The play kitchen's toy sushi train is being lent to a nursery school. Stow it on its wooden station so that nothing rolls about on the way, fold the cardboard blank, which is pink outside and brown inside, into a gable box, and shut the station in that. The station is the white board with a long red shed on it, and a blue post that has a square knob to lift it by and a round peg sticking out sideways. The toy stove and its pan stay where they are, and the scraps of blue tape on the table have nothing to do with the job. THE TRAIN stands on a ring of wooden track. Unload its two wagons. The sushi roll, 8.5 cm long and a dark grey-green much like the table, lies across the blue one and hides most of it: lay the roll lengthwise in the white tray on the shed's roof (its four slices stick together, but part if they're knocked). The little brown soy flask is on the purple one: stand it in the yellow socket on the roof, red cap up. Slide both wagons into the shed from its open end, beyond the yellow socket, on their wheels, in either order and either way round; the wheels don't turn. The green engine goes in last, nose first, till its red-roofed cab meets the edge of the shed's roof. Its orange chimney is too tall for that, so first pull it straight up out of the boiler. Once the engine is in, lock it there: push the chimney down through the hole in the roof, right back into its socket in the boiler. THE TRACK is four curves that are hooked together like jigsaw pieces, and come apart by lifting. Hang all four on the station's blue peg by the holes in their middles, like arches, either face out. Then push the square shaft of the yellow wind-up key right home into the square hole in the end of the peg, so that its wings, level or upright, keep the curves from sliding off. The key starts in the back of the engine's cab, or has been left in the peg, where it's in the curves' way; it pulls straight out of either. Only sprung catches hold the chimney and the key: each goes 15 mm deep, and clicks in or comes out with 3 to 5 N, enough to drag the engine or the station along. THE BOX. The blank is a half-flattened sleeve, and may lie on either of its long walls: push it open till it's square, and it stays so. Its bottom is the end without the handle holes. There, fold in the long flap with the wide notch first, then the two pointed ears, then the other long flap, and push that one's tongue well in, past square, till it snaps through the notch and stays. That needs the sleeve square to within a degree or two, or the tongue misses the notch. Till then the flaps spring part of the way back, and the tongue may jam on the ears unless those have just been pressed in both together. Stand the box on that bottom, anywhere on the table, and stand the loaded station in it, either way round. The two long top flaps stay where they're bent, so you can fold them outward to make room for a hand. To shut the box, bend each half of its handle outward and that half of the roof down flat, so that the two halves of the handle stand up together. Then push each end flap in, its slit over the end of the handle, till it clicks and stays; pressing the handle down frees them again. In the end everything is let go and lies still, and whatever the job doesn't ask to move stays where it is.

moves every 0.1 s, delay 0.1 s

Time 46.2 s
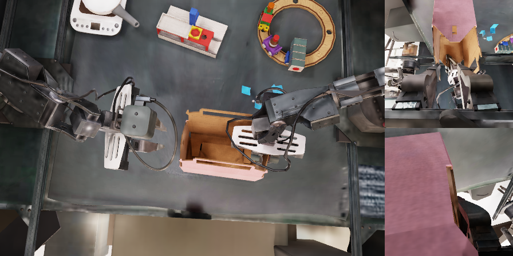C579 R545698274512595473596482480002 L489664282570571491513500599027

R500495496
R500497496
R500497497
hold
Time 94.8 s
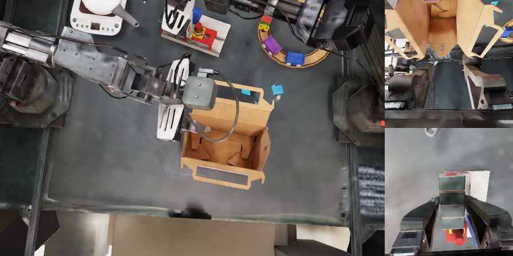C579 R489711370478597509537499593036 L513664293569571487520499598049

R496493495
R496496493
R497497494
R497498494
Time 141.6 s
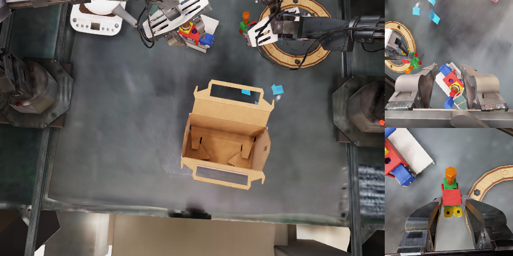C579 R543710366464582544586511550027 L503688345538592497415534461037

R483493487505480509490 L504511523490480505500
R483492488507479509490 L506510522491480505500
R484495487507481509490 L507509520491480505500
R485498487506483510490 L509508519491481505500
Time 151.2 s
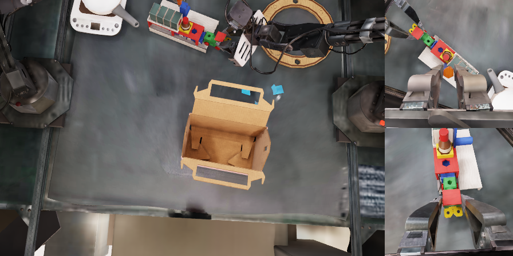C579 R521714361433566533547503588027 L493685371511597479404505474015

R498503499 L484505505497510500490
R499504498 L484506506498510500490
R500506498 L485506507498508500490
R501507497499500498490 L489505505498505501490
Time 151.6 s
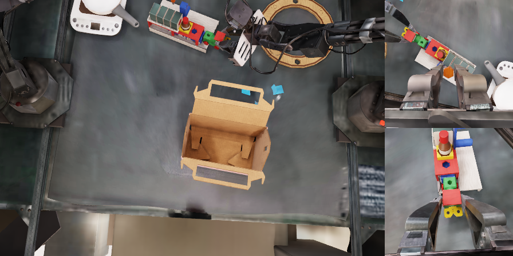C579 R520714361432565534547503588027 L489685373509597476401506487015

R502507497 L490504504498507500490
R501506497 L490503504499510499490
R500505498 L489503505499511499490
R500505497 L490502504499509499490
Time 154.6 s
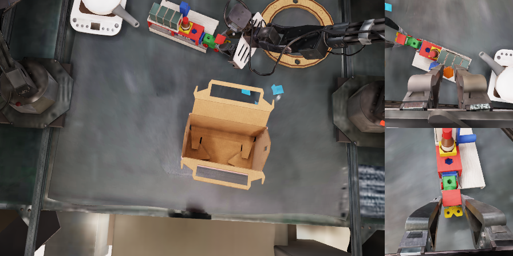C579 R521715359433567533546503589027 L484685375506596473400508504015

R502502503500500499490
R501502504
R503504504499502499490
R505505505
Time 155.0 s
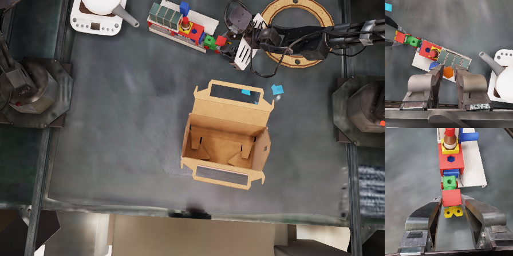C579 R521715358433567532545503589027 L484685375506596473400508504015

R506505506
R506505505
R506505505
R507505505
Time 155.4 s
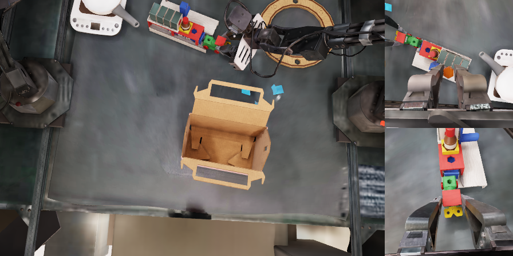C579 R521715358433567532545503589027 L484685375506596473400508504015

R507505505
R507505505
R506504505
R506504505
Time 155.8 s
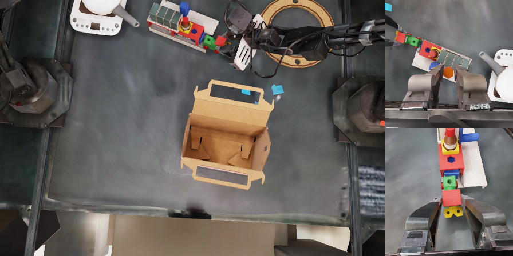C579 R521715358432566532545503589027 L484685375506596473400508504015

R505504504
R504503503
hold
R497497498
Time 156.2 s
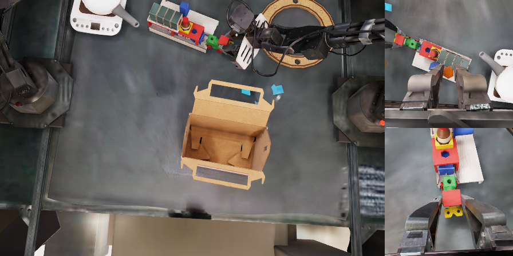C579 R523717360434568533547503588027 L484685375506596473400508504015

R497497498
R497497498
R497497498
R497497499
R498497499
R497497499
R497497499
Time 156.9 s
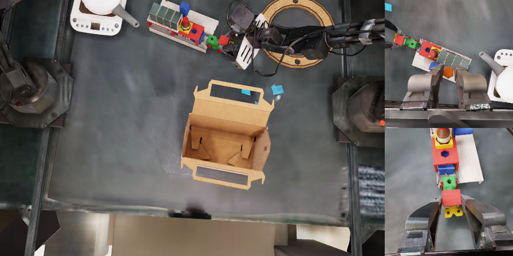C579 R523717360434568533547503588027 L484685375506596473400508504015

R498497500
R498497500
R499498500
R498497501
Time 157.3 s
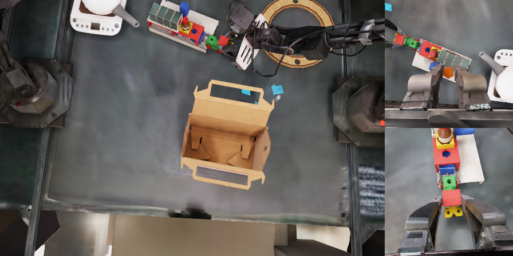C579 R523717359434568532547503588027 L484685375506596473400508504015

R499498501
R499498501
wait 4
R495498502 L498500500502508499490
R490495504 L496500500505517498490
R490497503 L496501500505521498490
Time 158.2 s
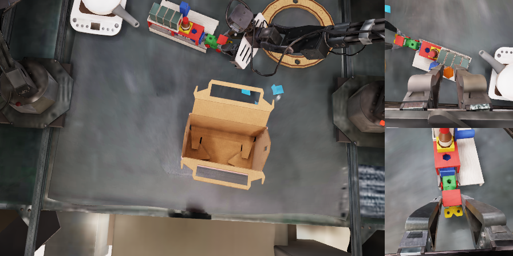C579 R521716360433567533547503588027 L484686376506596474401508510015

R491502500 L495501500504523500490
R494506501 L495500499503523501490
R494506502 L495500499503523501490
R495507501 L495500500503523501490
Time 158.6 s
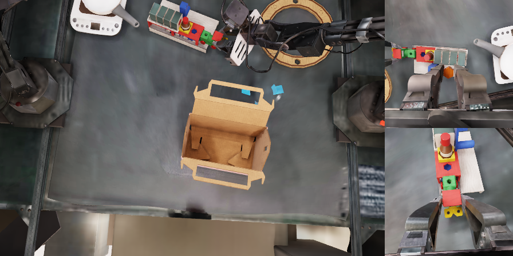C579 R518714361433566533547504588027 L481686377500598478408508538015

R494508500 L495501501502523502490
R494507501 L496501501502523502490
R494507503 L496501501502524502490
R492507502 L496501501501523502490
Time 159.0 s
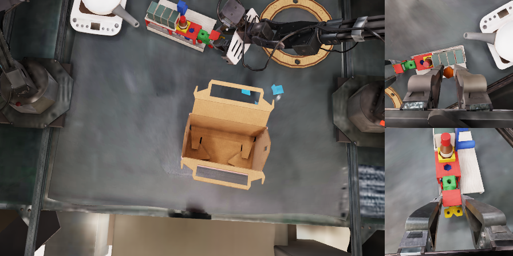C579 R516714362433566533547504588027 L479686378493598482423506563015

R490507501 L496501501501523502490
R490507503 L496501501500522503490
R491506504 L496501501500522503490
R491506504 L496501500500523503490
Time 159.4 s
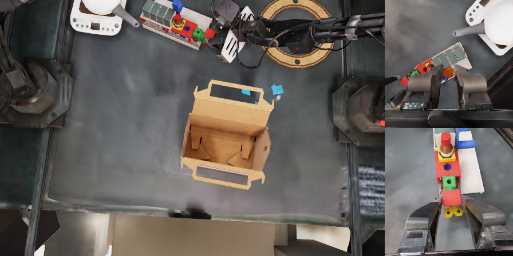C579 R513714363433566533547504588027 L477686379486598485444504583015

R491506504 L496501501499523503490
R492506503 L495502500499521503490
R493506501 L494503498498518504490
R495506500 L495504498498515503490
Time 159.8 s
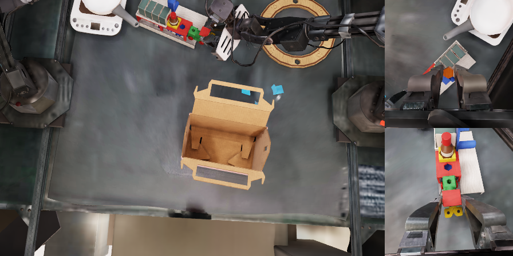C579 R509714365433567533547504588027 L475686381479597489468504595015

R499507500 L495502498498513502490
R503510499 L494501499499512502490
R505510499 L495499499499512501490
R505511498 L497498498499507501490
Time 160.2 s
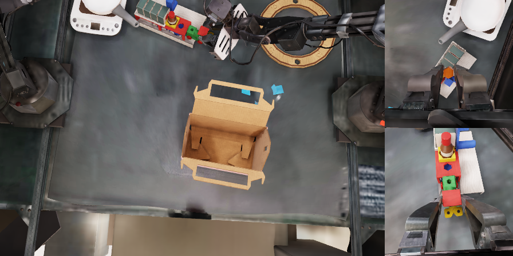C579 R509714365433566533547504588027 L473686382476597492484505599015

R506510499499500497490 L498498497499503501490
R506511499499500497490 L499497497
R506510499499500497490 L500498497
R505510499499500497490 L501498498
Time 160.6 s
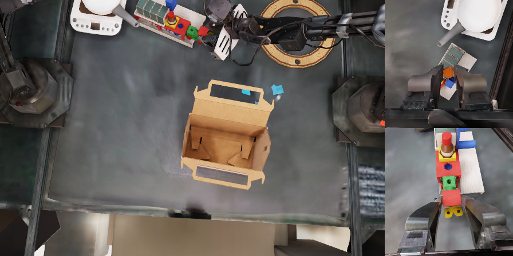C579 R509715365433566533547503588027 L472686382474596492488505599015

R505510499499500497490 L501498497
R505509499 L501498498
R504506499 L500498498
R503503500 L500498499
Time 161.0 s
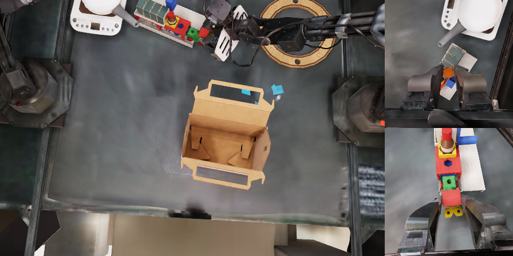C579 R509716365434567532546503589027 L472686381474596492488505599015

hold
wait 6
R498500501
R497502501
R497500502
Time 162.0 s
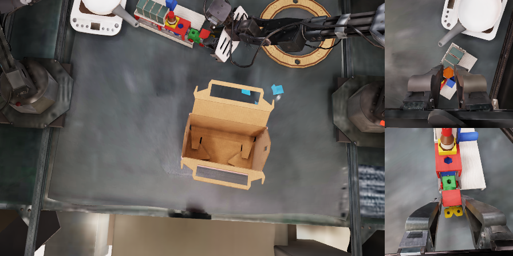C579 R510717364434568532546503589027 L473686381474596492489505599015

R497500502
R497500501
R497500501
R497499501
R497499502
R497499501
R498499501
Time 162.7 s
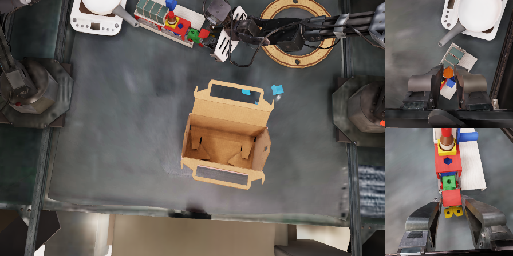C579 R509717365434568532547503588027 L472686381474596492489505599015

hold
hold
hold
R498500501
R497500502
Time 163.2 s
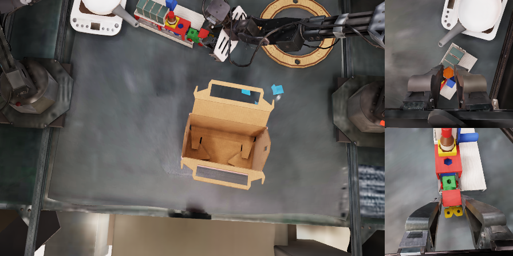C579 R509717365434568532547503588027 L472686381474596492489505599015

R496500502
R495500502
R494499503
R494499503
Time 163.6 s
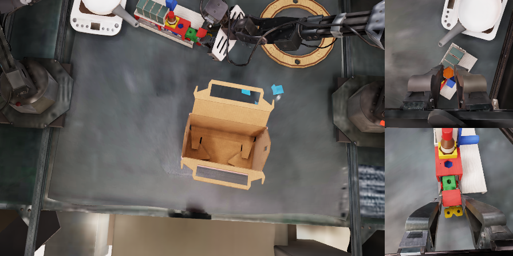C579 R507717365434568532546503589027 L472686381474596492489505599015

R497499502
hold
hold
hold
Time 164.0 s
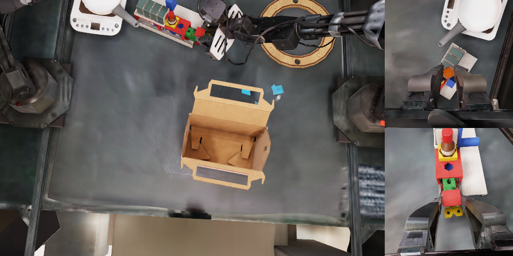C579 R506717366434568532546503589027 L472686381474596492489505599015

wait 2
R499498501
hold
R499500501
R497499502
R496499502
R494498502
R494498502
R495499503
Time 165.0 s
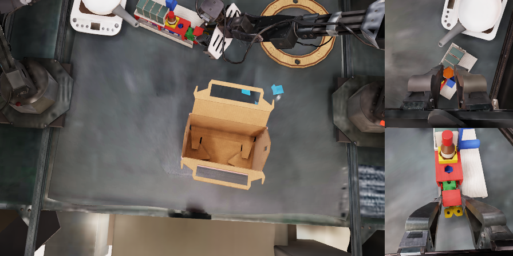C579 R505717367434568532546503589027 L472686381474596492489505599015

R494498502
R494498502
R496498502
R498499501
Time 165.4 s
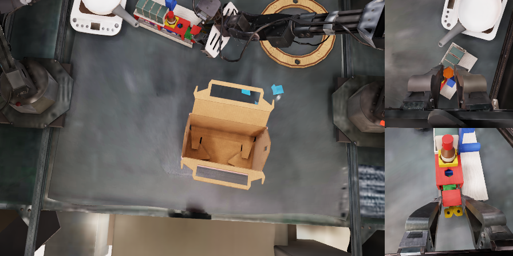C579 R503717367434568532546503589027 L472686381474596492489505599015

hold
hold
hold
R498499501
R495499503
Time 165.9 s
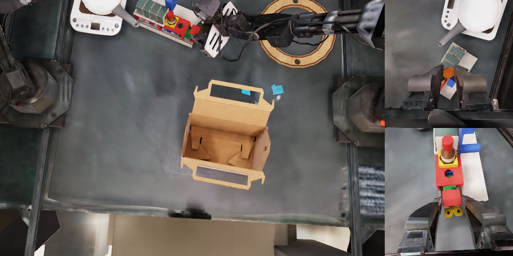C579 R503717368434568532546503589027 L472686381474596492489505599015

R495501503
R495500503
R494501502
R494500503
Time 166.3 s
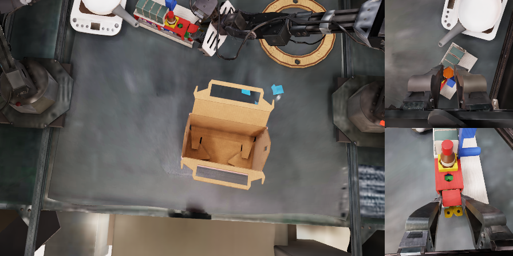C579 R501717369434568532546503588027 L472686381474596492489505599015

R497500502
hold
hold
hold
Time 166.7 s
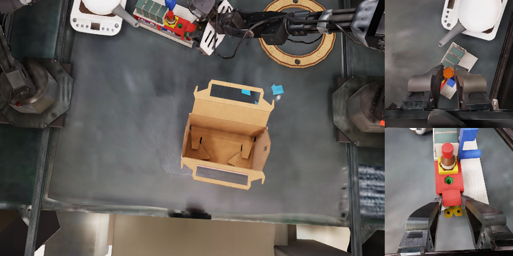C579 R500717369434568532546503589027 L472686381474596492489505599015

hold
hold
hold
R500500499
R500502499
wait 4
R500501499500500500518
R500500500500501500518
R500501499500500500515
hold
hold
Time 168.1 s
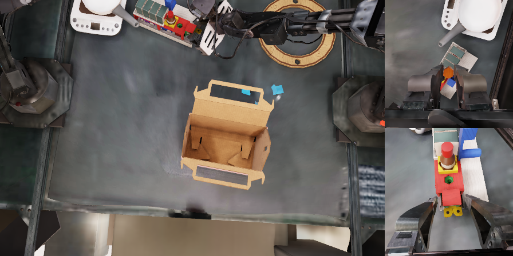C579 R500718369434568532547503588044 L472686381474596492489505599015

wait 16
R511490495
R521482491500500498500
R528477490499499496500
R531479492499498495500
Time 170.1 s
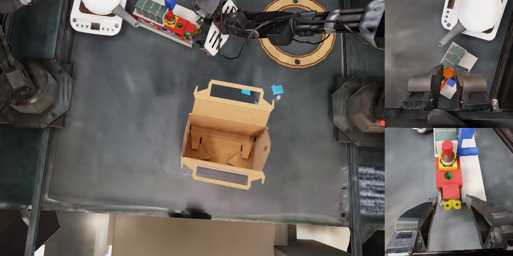C579 R504714367435569532546503589044 L472686381474596492489505599015

R530488497499493491500
R529495503497489488500
R527499507493487490500
R524498507491485493500
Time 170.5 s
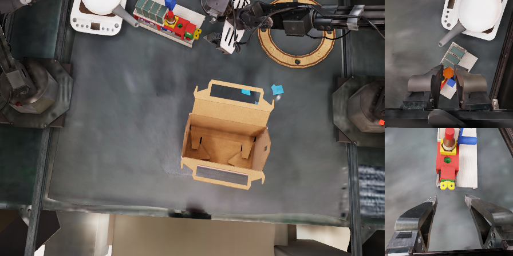C579 R514711366441577524533497594044 L472686381474596492489505599015

R517497510489484500500
R513497511488483505500
R508501513487485510506
R504505514487486513506
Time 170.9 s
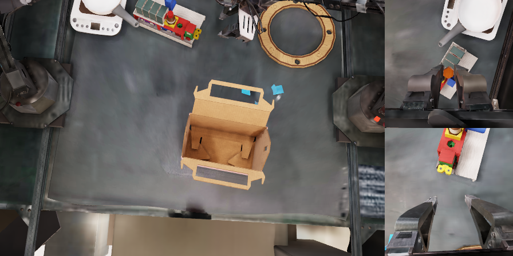C579 R521711368439579502510505599045 L472686381474596492489505599015

R500506513489488516500 L500500499500501500490
R498506512491489519500 L501500499500502500490
R497505511493492520500 L515501494501510499490
R497504511495494521500 L529503489501517499490
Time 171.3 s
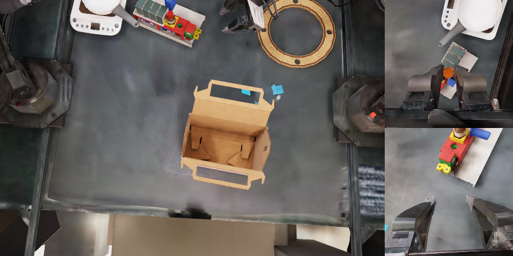C579 R523713373426566484489513599050 L473686381474596492491505599015

R497503509496497515500 L530504490501515500490
R498503509497499516500 L533509490501516500490
R497503510499499519500 L535511492501518500490
R499503508498500515500 L527511495501514500490
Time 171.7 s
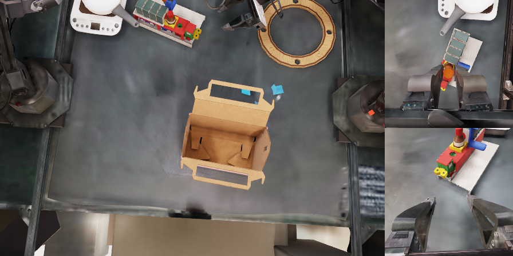C579 R522714376416549478480509598050 L483686377475597498511504599015

R501504508499501516500 L527517493501516499490
R500506508502502518500 L528524496501517499490
R502506506500502514500 L522521498501513499490
R503507501497502505500 L514522497500509500490
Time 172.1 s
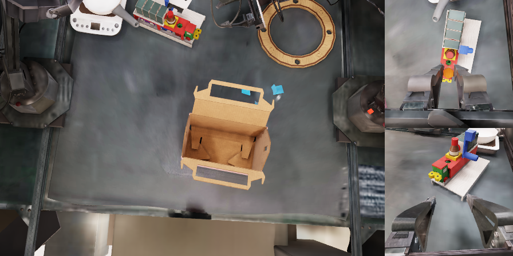C579 R522715379408533480479500598050 L492692374476597504530504595015

R504506498496501500500 L508525499500506501490
R503507496496500498500 L505527499500505502490
R503507496496500498500 L502520498500504502490
R503506497496500499500 L500519498499502502490
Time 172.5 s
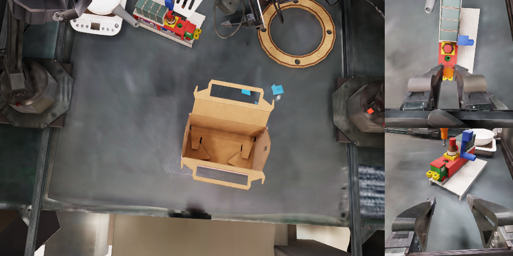C579 R522716380407531481479500598050 L495698373477597506537503593015

R503505497497500500500 L499518499
R502503497 L499518500
R502502497 L499517500499500502490
R502503497497500500500 L499516500
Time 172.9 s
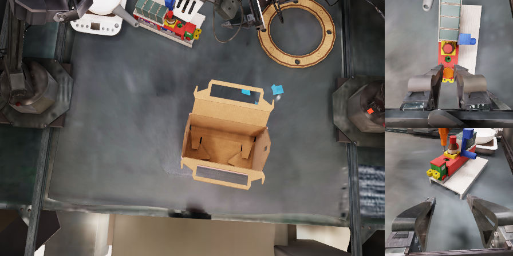C579 R522717380407531480479500598050 L495701373477597506538503593015

R502503497 L498515500
R502502499 L497516500
L498514499500499502490
L498511500
